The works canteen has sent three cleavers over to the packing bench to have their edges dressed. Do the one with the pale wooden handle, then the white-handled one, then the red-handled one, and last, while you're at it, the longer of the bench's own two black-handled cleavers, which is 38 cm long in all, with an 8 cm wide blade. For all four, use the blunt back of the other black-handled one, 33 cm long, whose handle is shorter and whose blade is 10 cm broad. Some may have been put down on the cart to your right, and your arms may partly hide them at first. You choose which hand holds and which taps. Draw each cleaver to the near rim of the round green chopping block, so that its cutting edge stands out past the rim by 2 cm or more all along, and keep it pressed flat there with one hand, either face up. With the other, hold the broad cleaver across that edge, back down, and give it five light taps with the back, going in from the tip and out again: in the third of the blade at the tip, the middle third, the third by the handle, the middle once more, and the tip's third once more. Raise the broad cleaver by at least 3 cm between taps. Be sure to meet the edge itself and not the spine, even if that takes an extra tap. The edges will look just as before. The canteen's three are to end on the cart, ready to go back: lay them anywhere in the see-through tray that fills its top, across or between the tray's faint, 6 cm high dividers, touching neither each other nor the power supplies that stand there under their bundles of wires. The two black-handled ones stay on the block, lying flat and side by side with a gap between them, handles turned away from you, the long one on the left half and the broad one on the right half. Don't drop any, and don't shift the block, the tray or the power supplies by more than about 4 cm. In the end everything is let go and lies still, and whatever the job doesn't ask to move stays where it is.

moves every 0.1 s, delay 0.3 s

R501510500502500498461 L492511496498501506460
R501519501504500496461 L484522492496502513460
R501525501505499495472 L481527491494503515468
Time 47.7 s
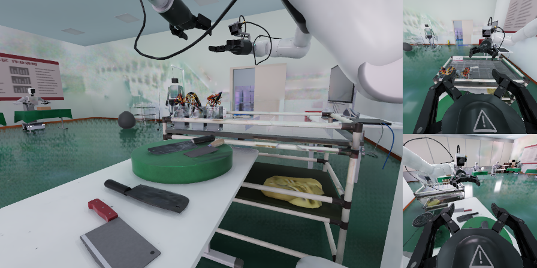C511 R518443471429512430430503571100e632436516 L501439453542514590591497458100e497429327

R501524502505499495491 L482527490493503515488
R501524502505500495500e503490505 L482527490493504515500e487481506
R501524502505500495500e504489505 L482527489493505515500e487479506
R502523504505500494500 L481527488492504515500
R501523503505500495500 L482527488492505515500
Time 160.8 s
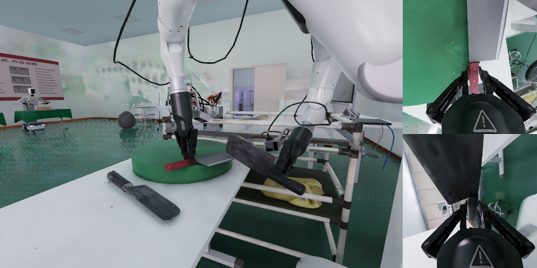C511 R559560386437540433528592528031e639468464 L490557414513598486564481426029e488430384

R498490498
R496480496
R494475493
R493477491
R487487488
R484498486
R485511488
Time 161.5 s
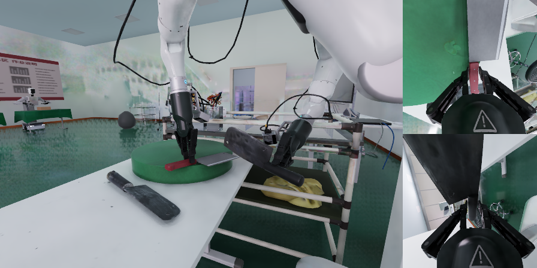C511 R555550383437540433528592528031e643466467 L490557414513598486564481426029e488430384

R486514490
R490513493
R492509496
R494508498
R496508499
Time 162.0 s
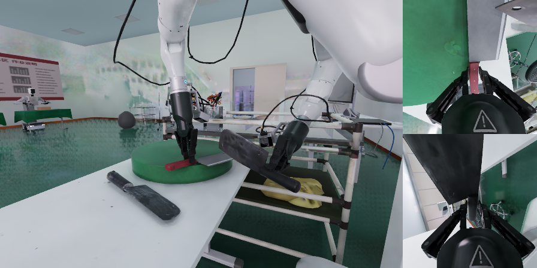C511 R550556378438541433529591529031e640468464 L490557414513598486564481426029e488430384

R495503499
R496500499
R497501500
R497502500499500500490e490503501
R497502500e489503501
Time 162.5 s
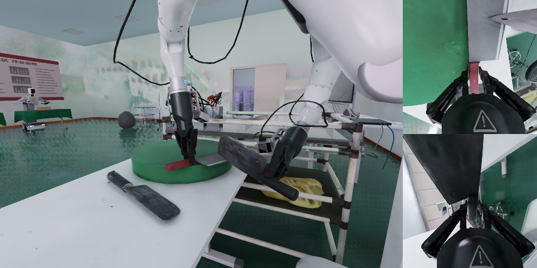C511 R549559377438540433529591529031e634470461 L490557414513598486564481426029e488430384

R500500500
R500500500
hold
hold
hold
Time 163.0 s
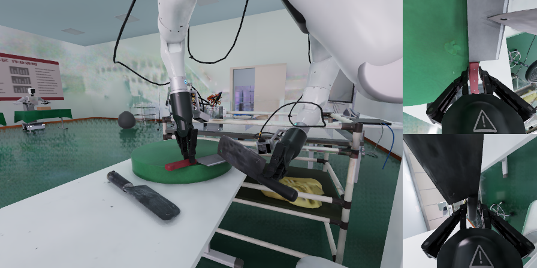C511 R549560377437540433528592528031e633470461 L490557414513598486564481426029e488430384

R498490498
R495479496
R492474492
R490476491
R485486488
R481497485
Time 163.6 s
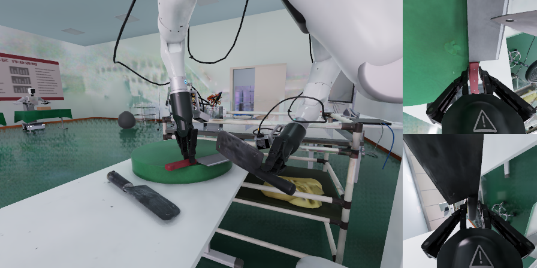C511 R546552375437539433529592527031e636469463 L490557414513598486564481426029e488430384

R482510487
R485513489
R490512492
R491508496
R494507498
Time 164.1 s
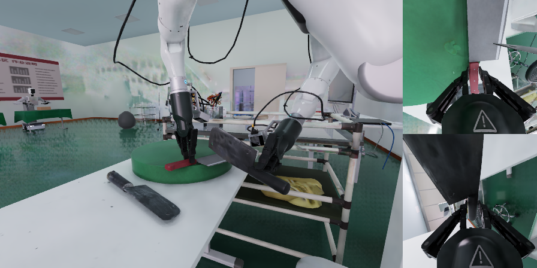C511 R540554369438541433530591529031e633470462 L490557414513598486564481426029e488430384

R496507499
R496503499
R496500499
R496500500
R497501500499500500490e490501501
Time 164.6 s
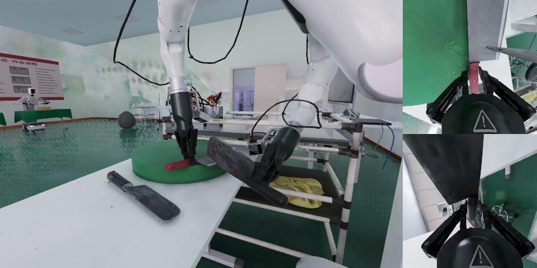C511 R539559368438541433529591528031e627472457 L490557414513598486564481426029e488430384

R497501499e489501501
R497502500
R500500500
R500500500
hold
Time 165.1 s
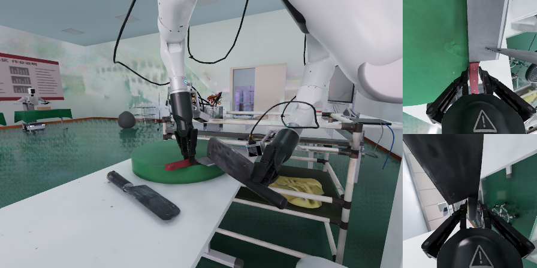C511 R538559368438540432529592527031e624472457 L490557414513598486564481426029e488430384

hold
hold
R502490501
R504479503
R510475508
R516479513
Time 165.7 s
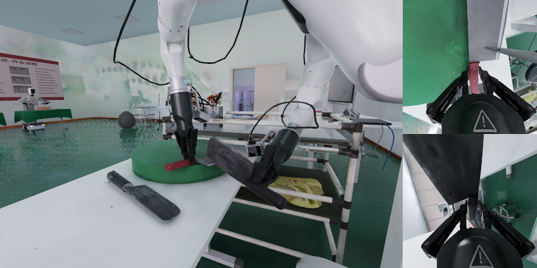C511 R537558368438540433530592527031e627472459 L490557414513598486564481426029e488430384

R520491517
R522500519
R517512516
R509517511
R504514505
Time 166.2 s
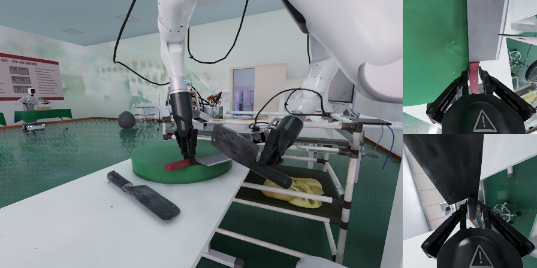C511 R545549374438540432529592527031e636469467 L490557414513598486564481426029e488430384

R499508500
R496507499
R495508500
R495503500
R495500500
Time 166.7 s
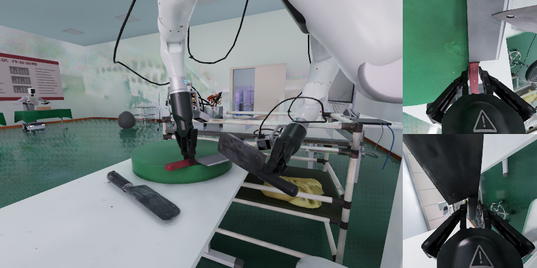C511 R549558377438541433530591528031e635469465 L490557414513598486564481426029e488430384

R497500500499500501490
R497501500
R496501500
R500500500
R500500500
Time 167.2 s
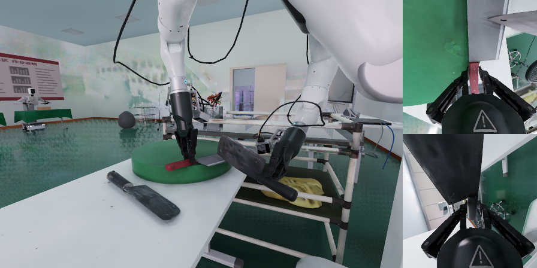C511 R548559376438540432529592527031e631471463 L490557414513598486564481426029e488430384

hold
hold
hold
R501489503
R503479504
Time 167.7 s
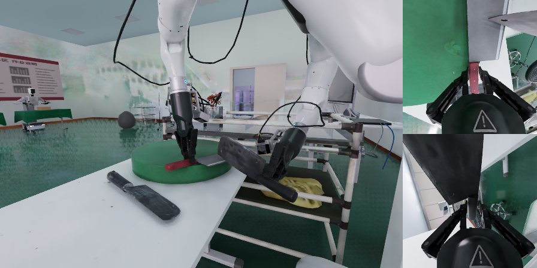C511 R548560376438540432529592527031e633470464 L490557414513598486564481426029e488430384

R511476508
R518480512
R521490517
R522499518
R518512515
R511518511
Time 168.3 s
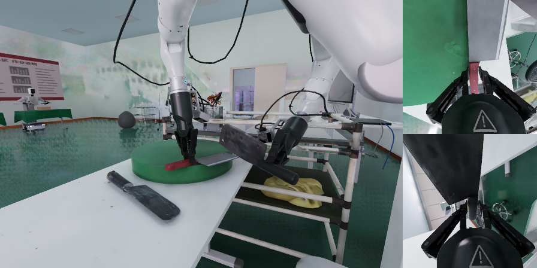C511 R552549381438539432529592526031e641466470 L490557414513598486564481426029e488430384

R505515506
R497508501
R496508499
R497508498
R497503498
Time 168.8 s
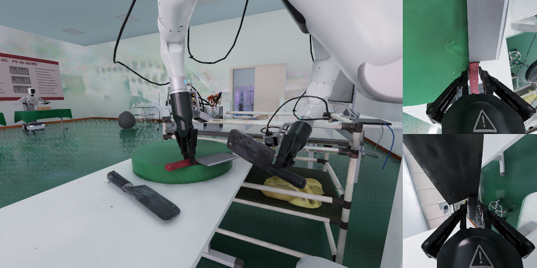C511 R559556386438540432530592527031e641466470 L490557414513598486564481426029e488430384

R497500499499500500490
R497501500
R498502500
R499502499
R500500500
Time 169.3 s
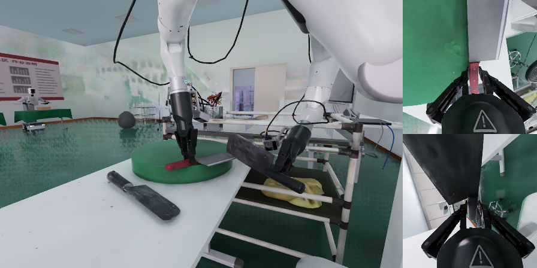C511 R558560386438540432530592527031e637468468 L490557414513598486564481426029e488430384

R500500500
hold
hold
hold
hold
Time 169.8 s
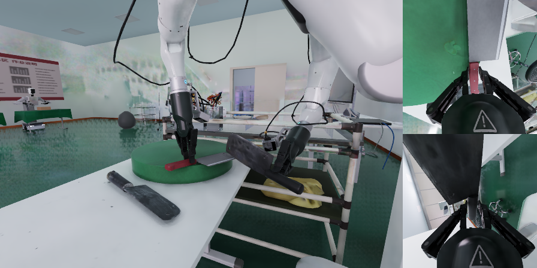C511 R558560386438540432530592527031e636469467 L490557414513598486564481426029e488430384

R500494500
R500489500
R502483500
R504482499
R505486495504495502490
R505492492507490503490
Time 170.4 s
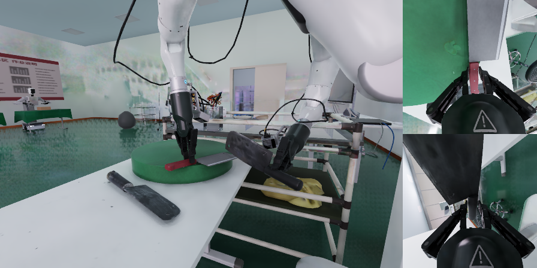C511 R557555386438539432530592526031e639467470 L490557414513598486564481426029e488430384

R502497490508487505490 L500494499
R500499490509487506490 L500488499
R501500488509487505490 L499481501500499500490
R501498486509486506490 L498478504500497500490
R500499488510486507490 L499482508500490500490
